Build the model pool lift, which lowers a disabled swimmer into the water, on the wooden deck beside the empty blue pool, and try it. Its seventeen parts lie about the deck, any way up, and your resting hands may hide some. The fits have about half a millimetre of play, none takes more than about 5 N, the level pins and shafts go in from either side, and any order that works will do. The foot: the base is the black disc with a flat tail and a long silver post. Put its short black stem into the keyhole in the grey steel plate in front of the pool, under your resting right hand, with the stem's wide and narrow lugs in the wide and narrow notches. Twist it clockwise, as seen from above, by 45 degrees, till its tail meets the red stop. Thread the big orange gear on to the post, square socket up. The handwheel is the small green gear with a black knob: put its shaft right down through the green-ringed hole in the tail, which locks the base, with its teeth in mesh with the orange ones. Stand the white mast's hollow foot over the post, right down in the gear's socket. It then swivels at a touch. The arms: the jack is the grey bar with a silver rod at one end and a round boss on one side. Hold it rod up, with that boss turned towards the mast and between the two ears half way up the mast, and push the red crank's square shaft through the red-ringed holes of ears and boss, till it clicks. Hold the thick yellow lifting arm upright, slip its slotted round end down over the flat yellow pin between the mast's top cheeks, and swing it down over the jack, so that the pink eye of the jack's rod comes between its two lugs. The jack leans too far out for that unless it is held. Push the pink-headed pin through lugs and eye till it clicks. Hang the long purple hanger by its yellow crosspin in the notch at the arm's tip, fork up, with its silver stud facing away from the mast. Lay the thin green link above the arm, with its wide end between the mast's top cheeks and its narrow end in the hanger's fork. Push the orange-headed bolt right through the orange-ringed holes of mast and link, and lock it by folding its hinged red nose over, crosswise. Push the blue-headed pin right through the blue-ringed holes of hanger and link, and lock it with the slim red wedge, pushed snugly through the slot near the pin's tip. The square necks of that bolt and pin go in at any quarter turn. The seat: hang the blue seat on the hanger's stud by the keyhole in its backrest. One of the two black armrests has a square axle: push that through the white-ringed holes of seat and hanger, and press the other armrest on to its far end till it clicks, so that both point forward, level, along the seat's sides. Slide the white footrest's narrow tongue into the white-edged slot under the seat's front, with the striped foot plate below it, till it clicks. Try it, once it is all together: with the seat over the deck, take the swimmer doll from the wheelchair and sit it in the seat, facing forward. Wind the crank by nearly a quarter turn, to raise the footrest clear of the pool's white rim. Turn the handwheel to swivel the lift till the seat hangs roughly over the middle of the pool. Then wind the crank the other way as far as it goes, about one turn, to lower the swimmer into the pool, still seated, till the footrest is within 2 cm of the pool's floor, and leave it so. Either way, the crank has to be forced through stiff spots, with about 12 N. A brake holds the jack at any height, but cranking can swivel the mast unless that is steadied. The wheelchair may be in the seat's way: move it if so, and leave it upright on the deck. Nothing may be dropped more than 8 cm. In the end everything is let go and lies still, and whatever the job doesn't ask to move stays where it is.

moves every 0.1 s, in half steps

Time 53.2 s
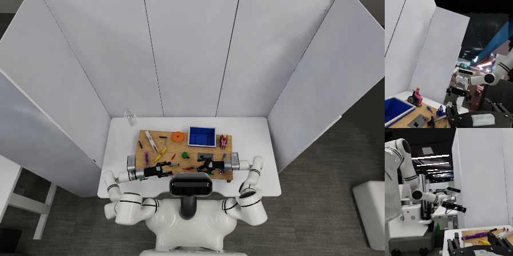C561 R511809357400505499499506600061e573784316 L474802351598494520517465408061e417785294

R506506500489504488500 L499508501488498511500
R508512500478508479500 L497516506478496523500
R509514497477510475500 L496520507476492527500
R509514497477510475500 L494522505476492527500
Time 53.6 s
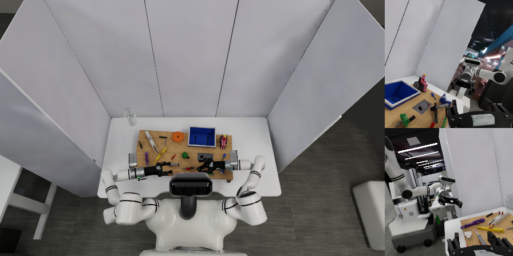C561 R513811358402520502507521598061e571786311 L474805352597512522525454415061e417785288

R510514499478510477468e510510464 L494522505475490526469
R510516499475512476468e518508464 L494522505475490529469
R517514503478518477479 L494522505476488527480e481490477
R515514502480518475500 L493522507478488526495e478488482
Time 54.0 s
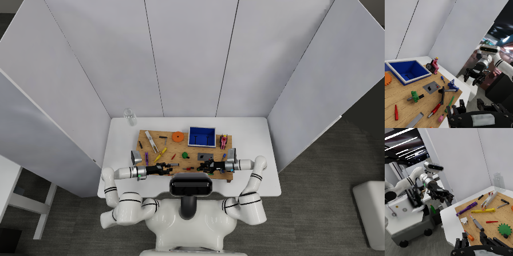C561 R516814358408537507521536591030e572788305 L473809354590535525541445427031e415784284

R510516499480518475500 L490522507478486529500
R510514499481518477500e517502474 L491520505478486529500
R510514499480518478500e525500474 L491520505479486528500
R520514504481520477500 L493520507479486528500
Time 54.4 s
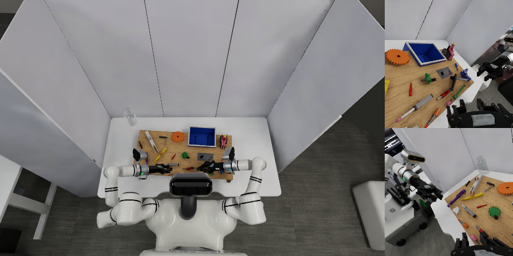C561 R518817358416554511540546579030e573789301 L472813354579556526559443443030e412782284

R517516503482520475500 L496518507481486529500
R513514499481520477500 L494518508482486528500
R510512499481522477500e523496495 L493518507482486528500
R508512500482520478500e533492500 L493518507481486529500
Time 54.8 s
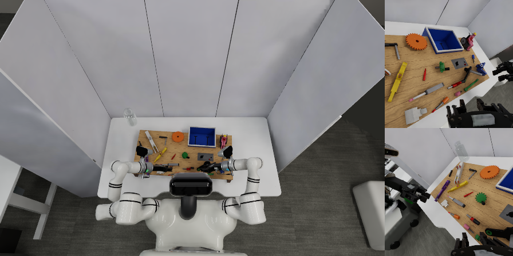C561 R520820357429569514559549564030e574788301 L471817356563574524576449460030e410781291

R520514504484520477500 L494516505482486528500
R520514504482522475500 L496516507482486528500
R513512502485522475500 L496516507483484529500
R510510502487522477500e522488526 L494514508486484529500
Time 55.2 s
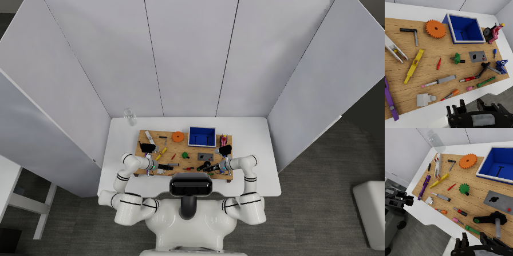C561 R523824357444582515577545545030e575787304 L469821357543588520589461478030e411779306

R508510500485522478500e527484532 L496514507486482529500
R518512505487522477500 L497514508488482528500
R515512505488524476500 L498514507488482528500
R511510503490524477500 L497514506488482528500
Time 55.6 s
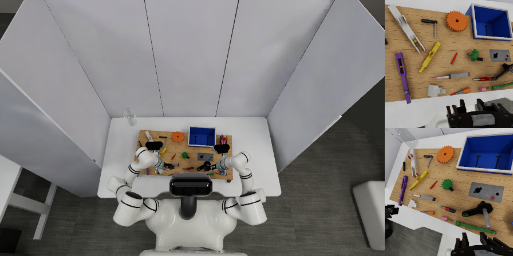C561 R526826358461591514591535524030e576785311 L468824358522597515598479496030e418776318

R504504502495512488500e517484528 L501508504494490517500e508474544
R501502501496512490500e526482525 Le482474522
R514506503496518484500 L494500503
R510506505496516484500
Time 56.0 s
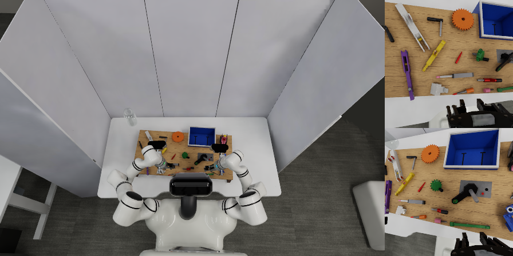C561 R528828358472595514596527512030e577782316 L468825358517598514599483499030e418773324

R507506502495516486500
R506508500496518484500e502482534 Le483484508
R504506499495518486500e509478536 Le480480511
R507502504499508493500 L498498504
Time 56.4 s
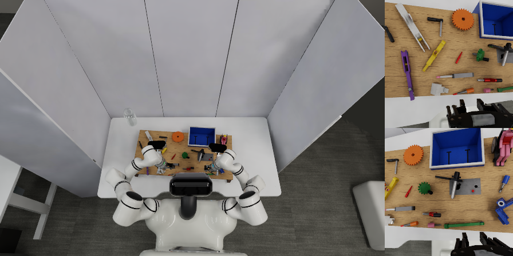C561 R529829358483598514598518499030e576780321 L468825358516598514599484499030e416771324

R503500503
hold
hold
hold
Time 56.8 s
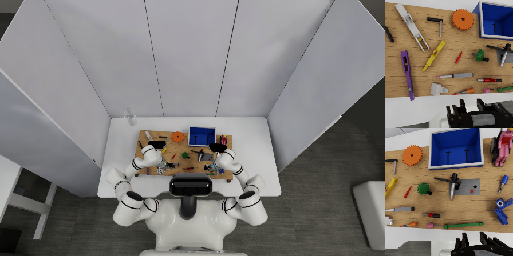C561 R529829358483598514598517498030e576780321 L468825358517598514599483499030e416771325

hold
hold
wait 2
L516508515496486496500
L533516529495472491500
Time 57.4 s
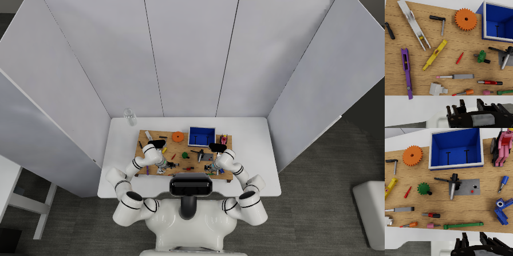C561 R529829358483598514598517498030e576780321 L469826360517598513598482507030e417771325

L544518536498468489500
L544518536496466490500
L544518536496466490488
L544516536496468490488
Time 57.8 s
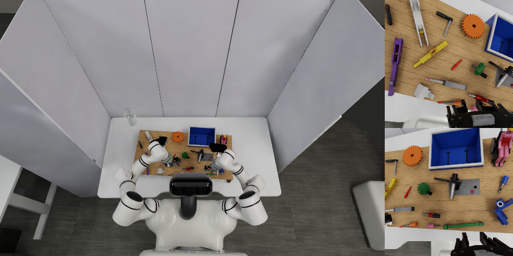C561 R529829358483598514598517498030e576780321 L478830368520597515592476532023e425774327

L543518534496468490492
L544516536496466490500
L544518536496466490500
L545518537496468490500e526496514
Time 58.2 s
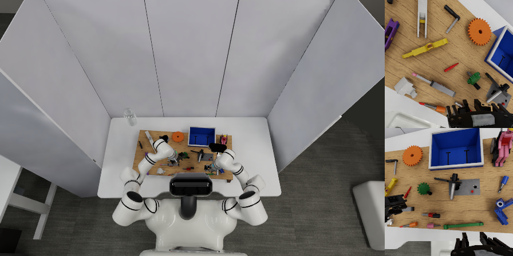C561 R529829358483598514598517498030e576780321 L486834375523596517579472555019e432775328

L544518536496468490500e522492515
L543516537497470491500
L541516535497468491500
L544516536496468490500
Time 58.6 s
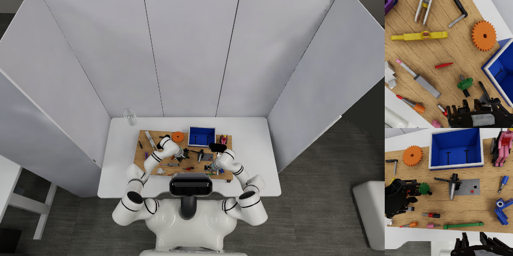C561 R529829358483598514598517498030e576780321 L494838383524595520561469573019e438774330

L544518536496468490500e526486517
L544516533496470490500e522482518
L526506522500484494500
L523506516499486496500
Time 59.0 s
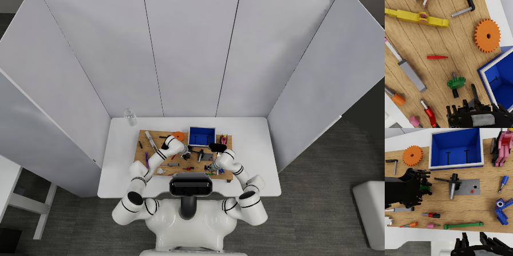C561 R529829358483598514598517498030e576780321 L500841389525594522544468584019e443771333

L523510519497482494500
L526508519497484494500e509484516
L521506513499486496500e502482517
L514502515500490497500
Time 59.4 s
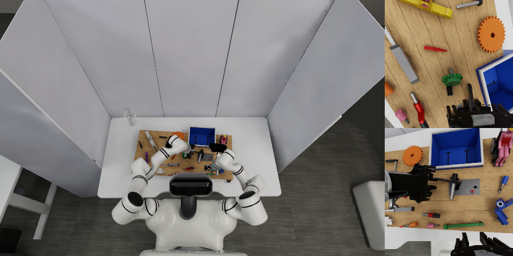C561 R529829358483598514598517498030e576780321 L504843392526594524533468589019e445769335

L510504510500492497500
L512502508500494497500
L511504506499494499500
L511502506499492499500e501484513
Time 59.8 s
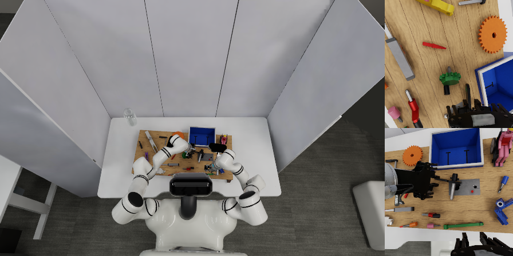C561 R529829358483598514598517498030e576780321 L506844393526593525527469591019e447768336

L511502506500492497500e497484514
L505500509
L501502504
hold
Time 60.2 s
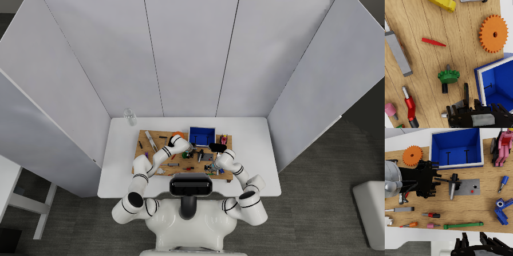C561 R529829358483598514598517498030e576780321 L507844395526593526524468592019e447766337

hold
hold
L506514503
L508528506
L511524503
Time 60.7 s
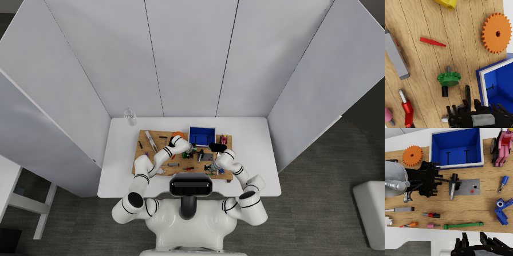C561 R529829358483598514598517498030e576780321 L507848395525593526525468592019e449766337

L511518503
L508516503e508488509
L507514502e505486509
L504508507
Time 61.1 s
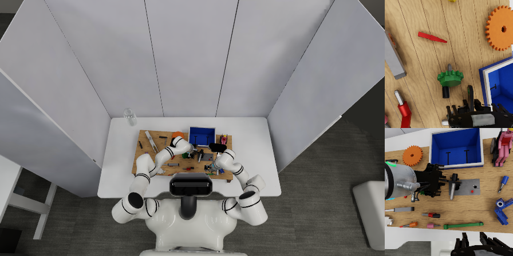C561 R529829358483598514598517498030e576780321 L509851396526593525525468592019e450765338

L503508506
L506510500
L507510502
L504506502
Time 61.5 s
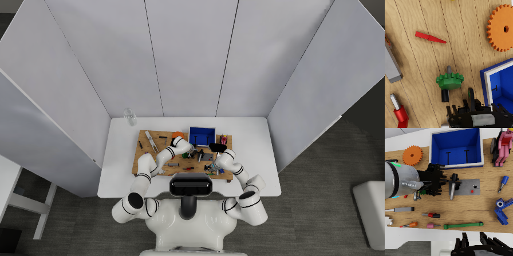C561 R529829358483598514598517498030e576780321 L509853397526593526525468591019e452764338

L506502500499500499490
L504504499499500499490e503488509
L503502500500500500485e500490508
L498498504500500500491
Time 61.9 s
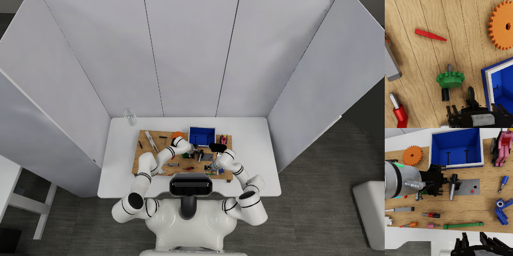C561 R529829358483598514598517498030e576780321 L510854397526593525525469592007e452763339

L500500503500500500494
L501498501500500500494
L501498501500500500494
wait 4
L500476500
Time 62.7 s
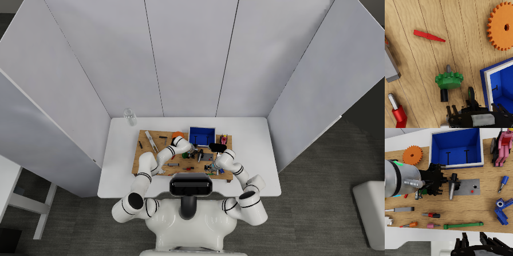C561 R529829358483598514598517498030e577780322 L510853397526593525525469592007e452762340

L501450501
Re519484515 L494446514
Re526478519 L492456521
R504498504501498499491 L496464523
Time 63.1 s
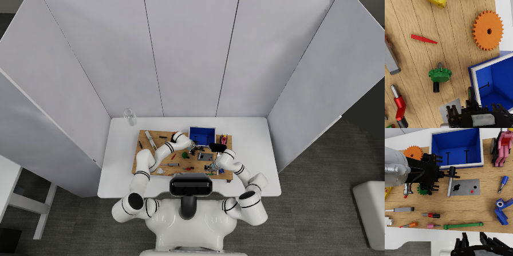C561 R529829358483598514598517499029e579778323 L510843399526593525525469592007e450759342

R500500500499500499491 L498468521
R499500499499500499494 L496472523
Re522482515 L499472523
Re526480514 L496472523
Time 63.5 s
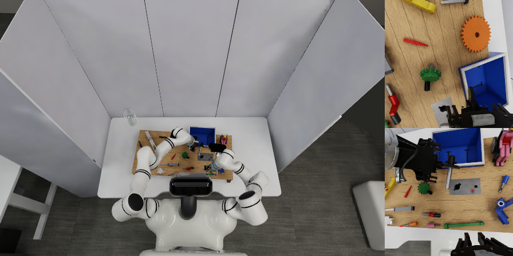C561 R529829358483598514599517499022e580776324 L510838403526593525525469592007e452754344

R506500503 L495472521502498496494
R500500500 L491472519502496493494e476486509
R499500499 L485474519500494492494e467488509
R483492502493512510500 L480476519500492489494
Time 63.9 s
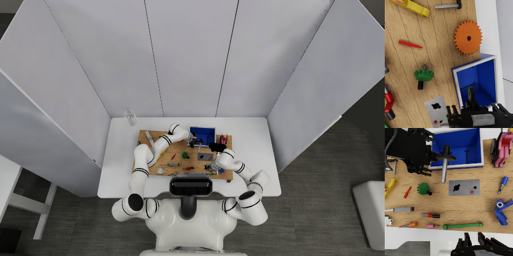C561 R529829358483598513598518497022e581775325 L508832407530592526521467592007e448752346

R471484507488522519500e507488510 L478478515502490485494
R464480511486524524500e507490510 L477484510501490483494
R466478513485524522500 L474488510501490486494
R464478511484526523500 L477488508501490486494
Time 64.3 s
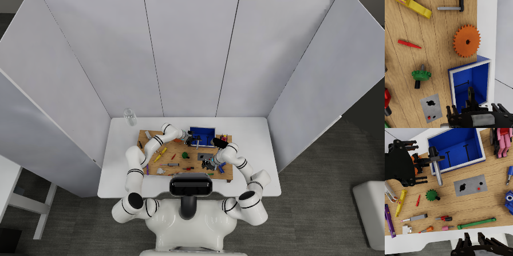C561 R522825361469595508592532477022e581774326 L504828409538588529512465593007e438755344

R460478510484524523500 L479488506501490483494
R460480510484524523500 L477490505501490483494
R460478510484524523500 L476492503502490485494
R461478509484524523500 L476492503501490483494
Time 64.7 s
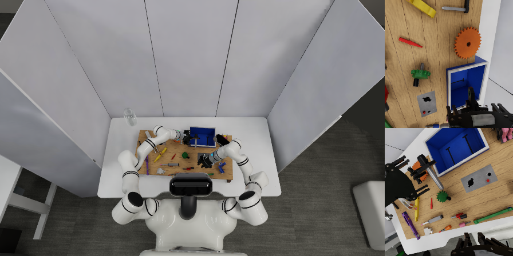C561 R514820363455589504580542457022e579776326 L501826409547582532501463593007e430759341

R461478509484524523500 L476494503499490484494
R460478510484526523500 L477494502501490486494
R461478511484526523500 L482492501502490485494
R463478510484524523500 L477494502501490483494
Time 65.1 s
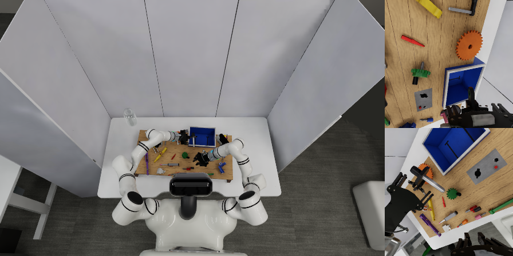C561 R507816365441581504563548439022e577778324 L497825410553577536491463592007e423763336

R463478510484524523500 L477494502499490484494
R460478510485526525500 L479494501499490484494
R460478510485526525500e502510482 L479492501501490483494
R460476510484524523500e506508483 L476494501502490485494
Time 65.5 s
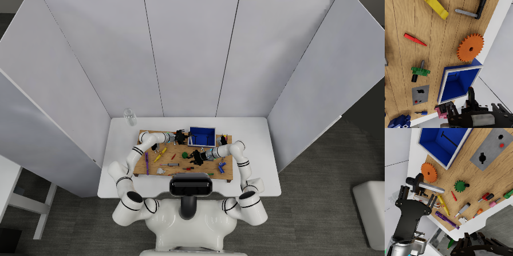C561 R499811368429570507541549424022e574781320 L493823410559570540481464591007e419767330

R466476513484524523500 L477494499502490485494
R466478513484526523500 L477494499499490484494
R463478510484526523500 L479492501499490484494
R461476511485526525500e502512473 L480490499501490483494
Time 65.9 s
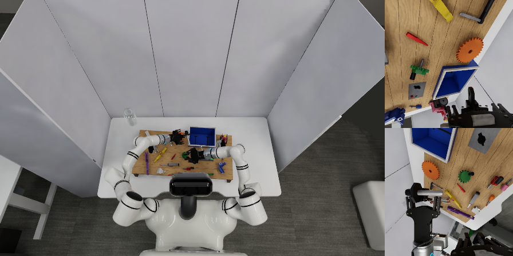C561 R492807370420559514518545412022e572784316 L489821410564563544471466590007e415770324

R463476513485526525500e508510473 L479492498501488483494
R468476516485524522500 L477492496499488482494
R466476513485524522500 L476490498501488480494
R461476511485526525500 L476488498499488479494
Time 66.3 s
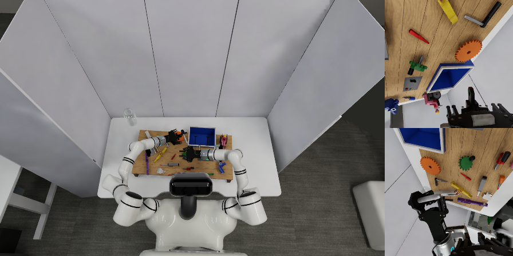C561 R485802373415548523495536407022e570787310 L484819410568554550460470587007e413774317

R461476511485526525500e494512464 L475490496499488479494
R461474511484524523500e501508469 L469488496499484476494
R470476514485524522500 L465488494498482474494
R466476513485526525500 L462482494498480472494
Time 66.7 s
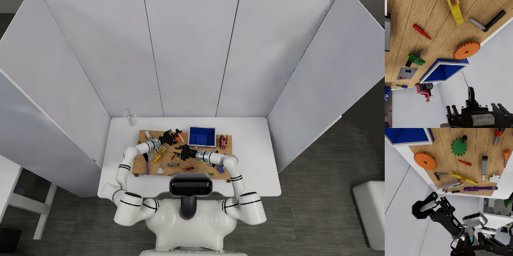C561 R478798376413537534473522406022e567789303 L478816409570542557446478582007e413779309

R463474510483526526500 L459478494500480470494
R466474513485526525500e508504473 L455478493500480467494
R468476516486526524500e513502482 L454476491498478466494
R473480515487524521500 L454478488497478467494
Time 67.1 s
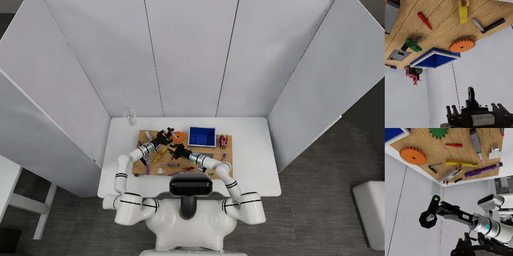C561 R470793378415526546453505412022e565790297 L468811408568526568431492572007e415783299

R474480513488524519500 L455474487500478467494
R483484508494514511500e515498505 L455474487498478466494
R496492501e526496517 L455476484498478466494
L456476476500478467494
